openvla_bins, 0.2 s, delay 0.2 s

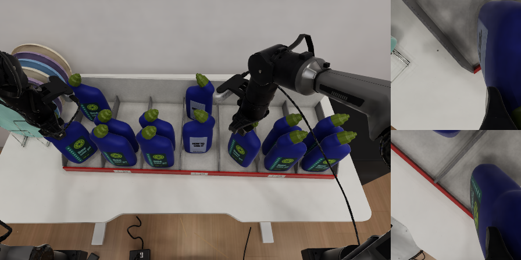R 133 -8 608, -1 51 86, 73 -59 36, 34. L -364 1 602, -4 50 86, 76 57 -30, 35. Camera 725, 1 -51 -86

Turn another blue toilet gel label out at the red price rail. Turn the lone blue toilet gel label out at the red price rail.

128 133 127 128 106 92 0 127 129 129 126 155 170 0
